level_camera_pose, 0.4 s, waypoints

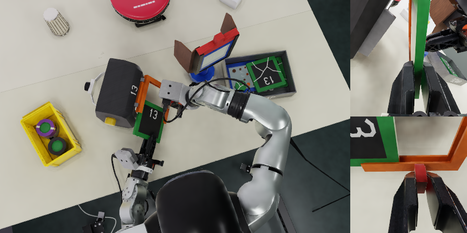R -6 876 254, -52 85 11, 20 0 98, 10. L -68 867 153, 26 7 96, 75 -64 -16, 7. Camera 955, 0 97 24, 100 0 0
R499719313448585511520500598010 L483717288526507596575436484007

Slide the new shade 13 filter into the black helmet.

R499719313448585511520499598000 L485717297526507596575436484000
